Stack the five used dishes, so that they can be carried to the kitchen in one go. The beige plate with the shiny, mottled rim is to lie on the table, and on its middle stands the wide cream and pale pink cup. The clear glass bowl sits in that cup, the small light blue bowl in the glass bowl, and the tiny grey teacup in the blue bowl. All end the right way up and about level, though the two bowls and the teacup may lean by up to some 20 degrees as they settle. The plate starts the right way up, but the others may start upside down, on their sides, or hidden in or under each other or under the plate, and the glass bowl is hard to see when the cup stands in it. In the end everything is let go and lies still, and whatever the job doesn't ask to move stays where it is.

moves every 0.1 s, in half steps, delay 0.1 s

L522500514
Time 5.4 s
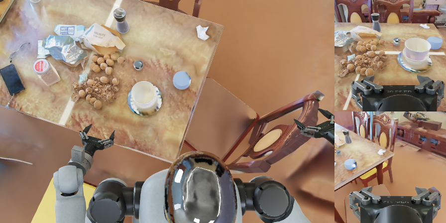C572 R630762334469558576592499538102e626728192 L432797331522555580596500473102e429753183

L546502527
L580500548e467532534
L601500560502500498500e459546553
L616498563
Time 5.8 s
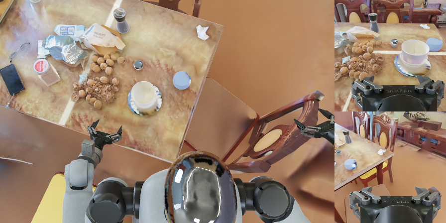C572 R630762334469558576592499538102e626728192 L445799340521556580597500475102e423760191

L616498565502500498500
L614498566
L617502561e378526660
L610508562e417538678
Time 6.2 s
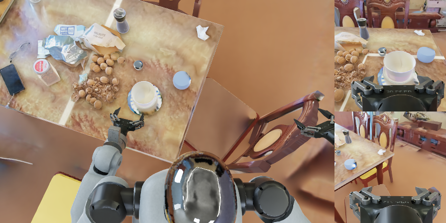C572 R630762334469558576592499538102e626728192 L468798353520554581597499476102e411771214

L610508564502502502500
L610508566
L612510564500500500500e533552659
L608508565
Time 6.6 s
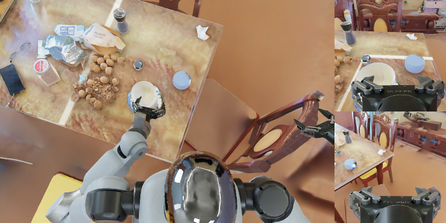C572 R630762334469558576592499538102e626728192 L490799367519554582597500477102e409781247

L610510566500500500500
L601526566
L595542567500498500500
L567578556e542506567
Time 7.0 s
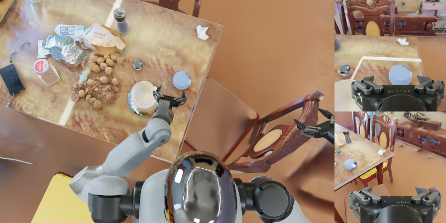C572 R630762334469558576592499538102e626728192 L512802380520553583597499477102e421788269

L542604545500496502500e514492554
L513602529
L505582515
L497544507
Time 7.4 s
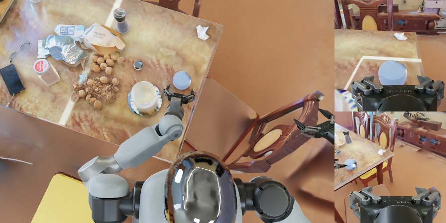C572 R630762334469558576592499538102e626728192 L517820387518553583598500479102e426789276

L497518504
hold
hold
hold
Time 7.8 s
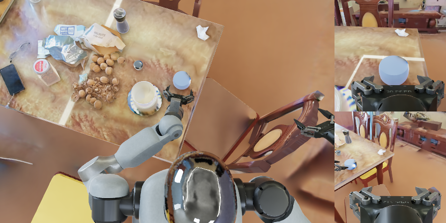C572 R630762334469558576592499538102e626728192 L517822387518553583598500479102e425788276

hold
L502506511511504496500
L503512519520508494500
L492532523523512494500
L495532526528514493500
L491540527527512495500
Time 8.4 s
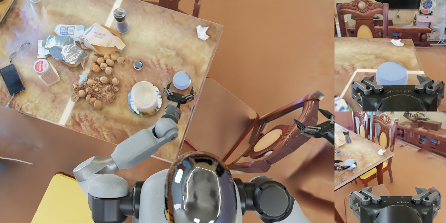C572 R630762334469558576592499538102e626728192 L518823393528534589595498470102e421787276

L496538530526512493500
L498536532521510496500
L500530535516506499500
L503518519506504499460
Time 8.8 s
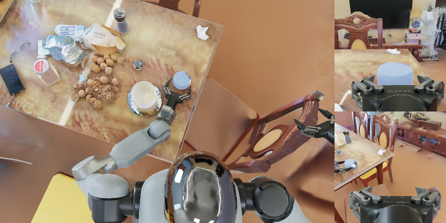C572 R630762334469558576592499538102e626728192 L519828399537517591593499463102e421786277

L497512506500500500460
L498502502500500500460
L498502502500500500460
L498502502500500500460
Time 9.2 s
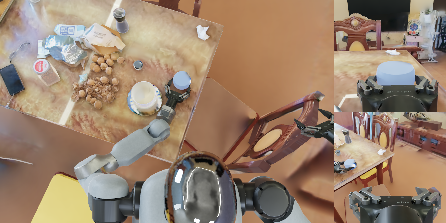C572 R630762334469558576592499538102e626728192 L519830400537517591593499462087e422787278

L498502500500500500460
L498474500
L498446500
L502422502e488496490
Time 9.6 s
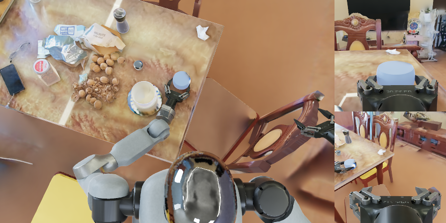C572 R630762334469558576592499538102e626728192 L518827399537519591593500462087e421786277

L507414503e492498490
L506446499
L502476498
L500496500
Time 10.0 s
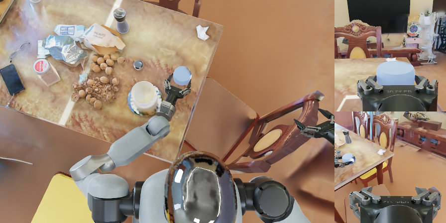C572 R630762334469558576592499538102e626728192 L519817399538517591592500462087e419785276

L500496500
L500494500
L500494500
L500496500
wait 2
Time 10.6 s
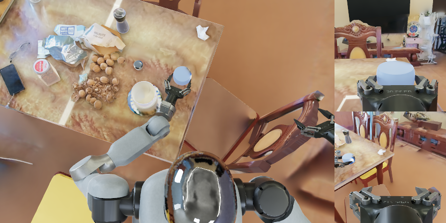C572 R630762334469558576592499538102e626728192 L519816399538517591592500462087e418785277

L500478502503502507490
L502458502504504513490
L504462503514512531490
L508480502522518547490
L502502500520520555490
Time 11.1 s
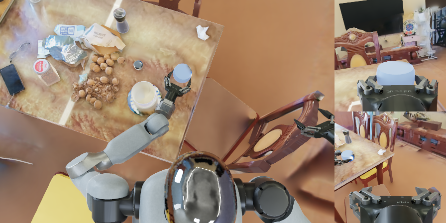C572 R630762334469558576592499538102e626728192 L519811400540518590587523457087e414781281

L504498501522522555490
L502496502522522555490e478472528
L502498502522520555490e483474527
L504498503522520555490
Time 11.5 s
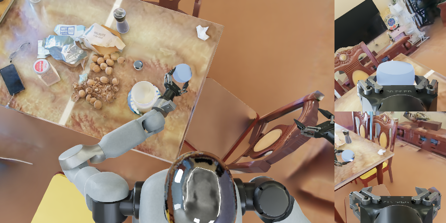C572 R630762334469558576592499538102e626728192 L519812400546521586562562452087e409774288

L503498505522520555490
L501496504522520555490
L502498502522520555490
L500498502522518555490e493466535
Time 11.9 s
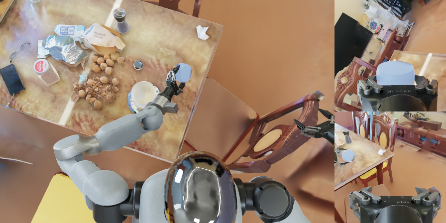C572 R630762334469558576592499538102e626728192 L519812401548527583523588458087e406766296

L500498502522516557490e498468534
L502498502522516555490
L501494504524516555490
L499498504524514557490
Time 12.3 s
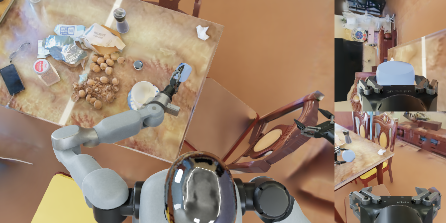C572 R630762334469558576592499538102e626728192 L518812402545533583480594473087e406758304

L504498503524516555490e514474535
L506496503526516556490e517486526
L499500504524512555490
L503496505524512555490
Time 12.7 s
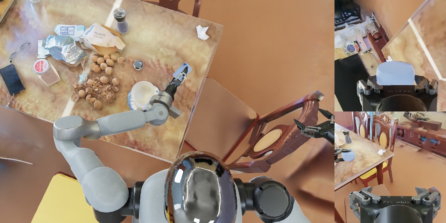C572 R630762334469558576592499538102e626728192 L518812402539537584440580493087e409752312

L503492507526512554490e525484529
L501498504526512554490e526496521
L497504504526510556490
L497500506526510556490
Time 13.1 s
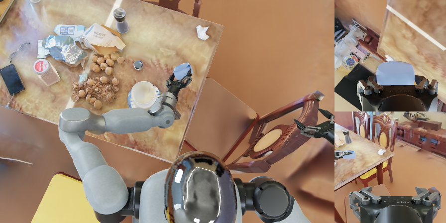C572 R630762334469558576592499538102e626728192 L518811403532535588413549513087e414749318

L501496506526512556490e524502515
L498506508526512556490e520518502
L493520505524508555490
L497554506516506534490
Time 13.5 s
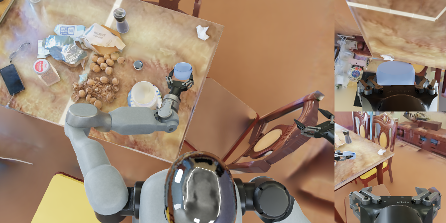C572 R630762334469558576592499538102e626728192 L518811403527530592404506526087e420750321

L499584506506502511490
L489582506e515556474
L493552505e506548471
L493520507500498498516
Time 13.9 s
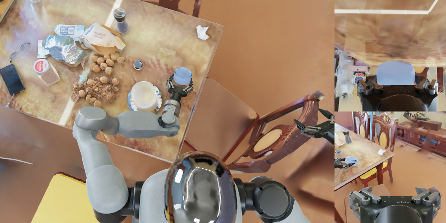C572 R630762334469558576592499538102e626728192 L518825403527529592404501528087e424756320

L495506505500498500516
L495504503500498500514
L497504504500500500505
L498502502
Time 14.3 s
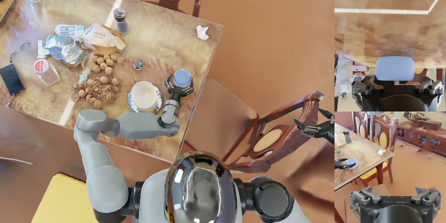C572 R630762334469558576592499538102e626728192 L518826404527529592404501528101e424758319

L496502501
L496502501
hold
hold
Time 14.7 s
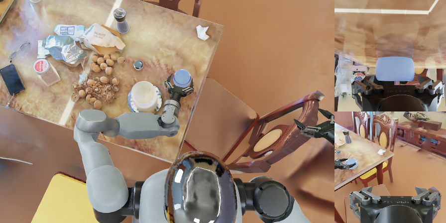C572 R630762334469558576592499538102e626728192 L518826404527529592404501527101e423757319

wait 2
L500476500
L500452500
L493424493494498499500
L485410483486494497500e452464495
L471394472477492494500e438456486
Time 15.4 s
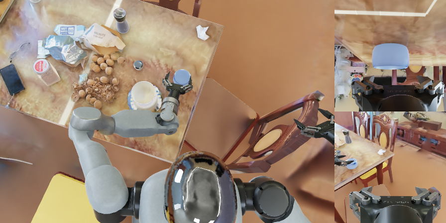C572 R630762334469558576592499538102e626728192 L513814404523534591403501524101e417751319

L463390460469490490500
L446400453461486489500
L440418444456482487500
L427448443453480489500
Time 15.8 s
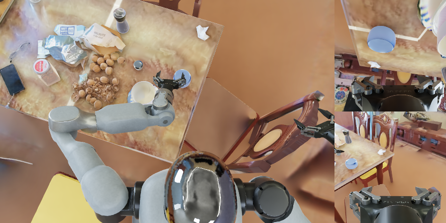C572 R630762334469558576592499538102e626728192 L500798394514560579401513508101e404740315

L425472443451482489500
L415486445449480488460
L414486449451478489460
L414492451451476491460
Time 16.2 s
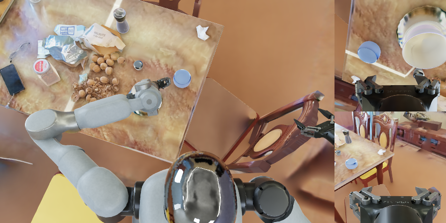C572 R630762334469558576592499538102e626728192 L483795381510585552403520486072e394731308

L409498454451476493460
L409508456451476491470
L408518458451476491482
L425522467460482494494e481470482
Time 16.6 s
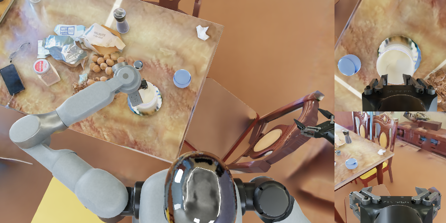C572 R630762334469558576592499538102e626728192 L465798369511598517409517463032e388726302

L441520479472486497500e488468490
L469512490486492497500
L487504502
hold
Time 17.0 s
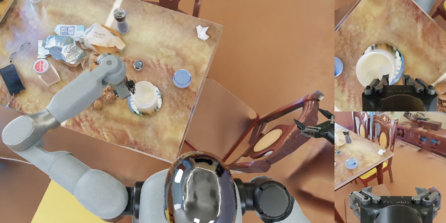C572 R630762334469558576592499538102e626728192 L457800366512599506412513455031e386723300

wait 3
L507518505
L510538512
L507548507
L503544505e508494514
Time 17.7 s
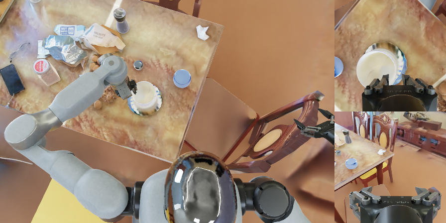C572 R630762334469558576592499538102e626728192 L459806368512599506412514455031e387723301

L502538502e506488511
L498536502
L500520502500502502469
L500508500500502502469
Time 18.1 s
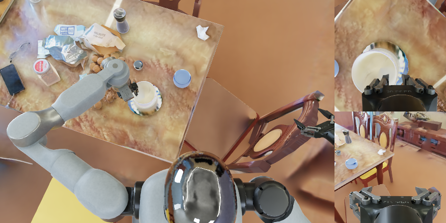C572 R630762334469558576592499538102e626728192 L460812368512599506411513456020e388723303

L500500502500500500481
hold
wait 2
L498478500
L498456500
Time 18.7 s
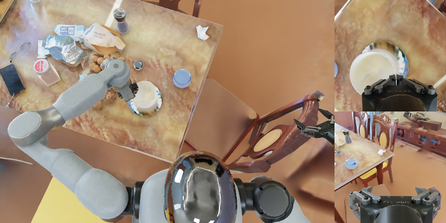C572 R630762334469558576592499538102e626728192 L459812368512599505411513456004e388722303

L501440504
L506440503e497462504
L504464501e498470502
L500488502
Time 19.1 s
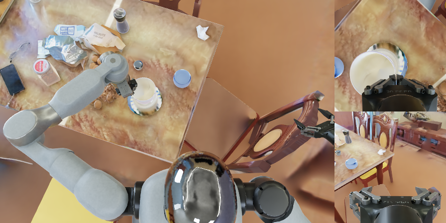C572 R630762334469558576592499538102e626728192 L460801369512599506411514456004e387718303

L499502496
hold
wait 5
L525496484
L551494467
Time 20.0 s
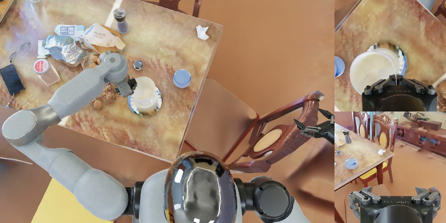C572 R630762334469558576592499538102e626728192 L460801368512599506412513455004e388717304

L586490443
L605486428
L617482421e543482553
L615482422e552476561
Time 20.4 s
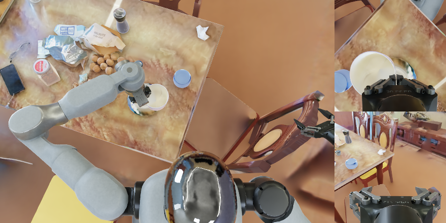C572 R630762334469558576592499538102e626728192 L480799355512599505412513454004e393718310

L587528441
L564574453
L526596472
L509588487e518522514
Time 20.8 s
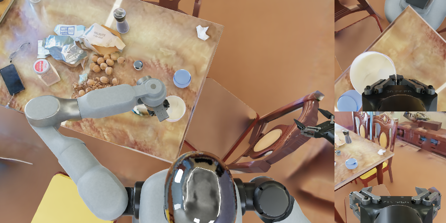C572 R630762334469558576592499538102e626728192 L494810345513599506411514456004e401719318

L496570501e513510509
L497550504
L499526504500500502515
L498508502500500502515
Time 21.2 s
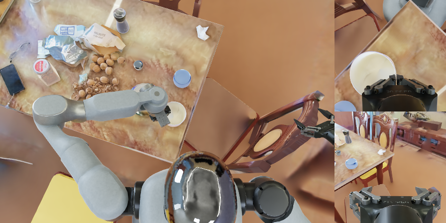C572 R630762334469558576592499538102e626728192 L494821345512599505411513456005e402722319

L500500502500500500512
hold
hold
hold
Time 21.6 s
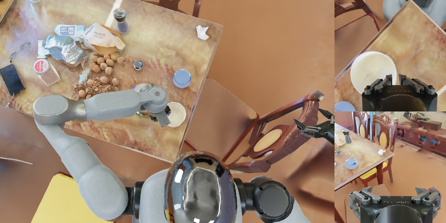C572 R630762334469558576592499538102e626728192 L494820345512599505411513456017e402722319

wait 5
L496478499
L494456499
L464452516505494493509
L436462528510488488509
L405480541511480484506
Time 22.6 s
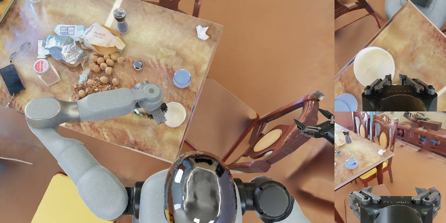C572 R630762334469558576592499538102e626728192 L486813348516598509414518452024e394719311

L404490547514480480500
L393498549514476482500
L398498546512478482500
L417498539511482486500
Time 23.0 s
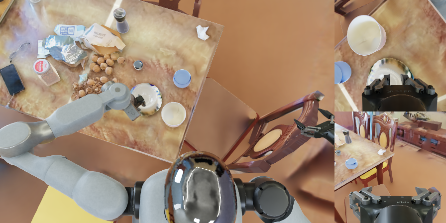C572 R630762334469558576592499538102e626728192 L466811358528594522426535442025e380717290

L433498532508486489500e476506436
L471498515503494494500e490508468
L486500508
hold
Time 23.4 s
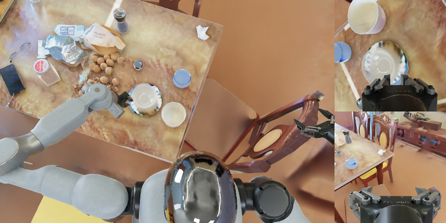C572 R630762334469558576592499538102e626728192 L457811362530592526432540439025e376718280

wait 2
L507518503
L515536507
L515542507
L511538508
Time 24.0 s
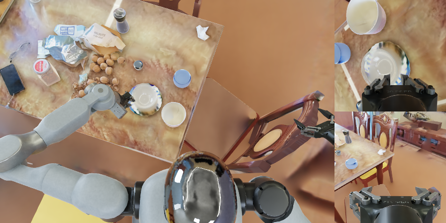C572 R630762334469558576592499538102e626728192 L460817363530592526431540439025e377719283

L508536510
L508534510
L505520507500500500475
L500506502500500500475
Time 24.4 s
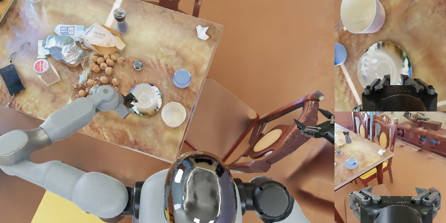C572 R630762334469558576592499538102e626728192 L462822365530592526431540439016e379721287

L498502502502500500484
hold
hold
hold
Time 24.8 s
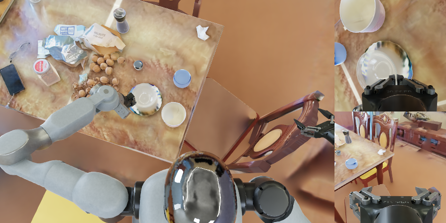C572 R630762334469558576592499538102e626728192 L462823365530591527431541440005e379721287

L500478498
L500454498
L503438505
L507438505
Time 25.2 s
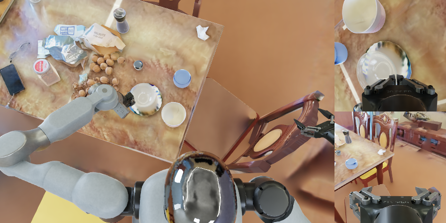C572 R630762334469558576592499538102e626728192 L461816364530592526431540439005e378720286

L506462503e498504491
L506484503e499510496
L504498501
L504496503
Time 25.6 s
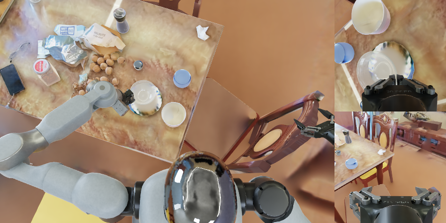C572 R630762334469558576592499538102e626728192 L461812364530592527432540439005e378720284

L504496503
L504496503
L502498502
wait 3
L510500520
L520502543
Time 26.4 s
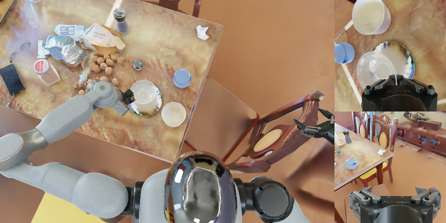C572 R630762334469558576592499538102e626728192 L462812366530591527431540440005e379721287

L531506573
L535508594
L539508605
L536508609e560538579
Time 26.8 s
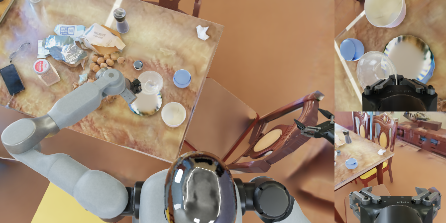C572 R630762334469558576592499538102e626728192 L471813382531591527431541441005e387725301

L534510608e565540574
L535512606498496498496
L517530572
L500546541
